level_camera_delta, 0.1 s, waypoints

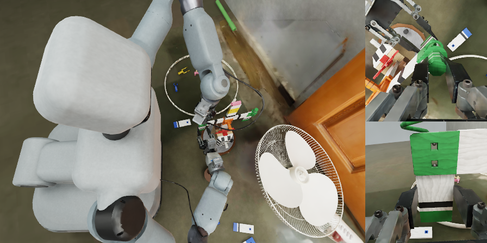R 101 1018 384, -25 14 96, 97 2 25, 42. L 92 904 380, -6 100 0, -84 -5 53, 18. Camera 1290, 0 93 38, 100 0 0

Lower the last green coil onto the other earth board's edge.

R500500500500500500458 L499510500500500500482
